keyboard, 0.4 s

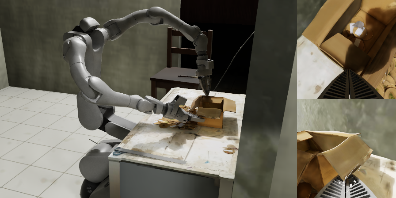R 302 744 1696, 90 37 25, 27 0 -96, 0. L 368 683 1971, 13 94 -32, -93 0 -37, 0. Camera 796, 0 34 94, 100 0 0

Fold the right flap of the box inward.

L> f1
